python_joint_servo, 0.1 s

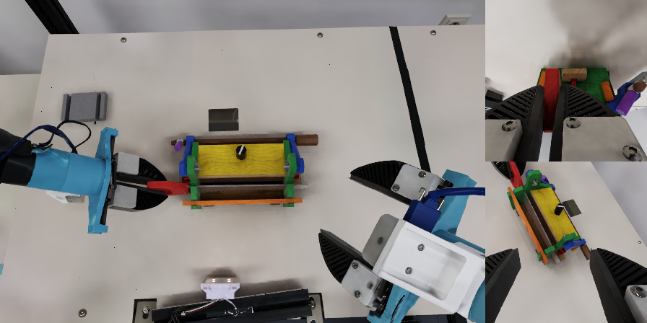R joints 7 36 -40 29 57 -68, 183 -156 227, 58 50 -64, 81 -47 37, 68. L joints -1 98 -46 -58 60 -51, 263 105 59, 0 -73 -69, 100 0 0, 12. Camera 105 -31 619, 34 -1 -94, -3 -100 0
right.servo_j([0.118, 0.633, -0.705, 0.514, 1.000, -1.183])
right.gripper.move(0.068)
left.servo_j([-0.014, 1.718, -0.801, -1.009, 1.039, -0.884])
left.gripper.move(0.012)

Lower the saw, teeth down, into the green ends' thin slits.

right.servo_j([0.104, 0.651, -0.711, 0.534, 1.007, -1.148])
left.servo_j([-0.016, 1.716, -0.799, -1.003, 1.035, -0.888])
left.gripper.move(0.029)
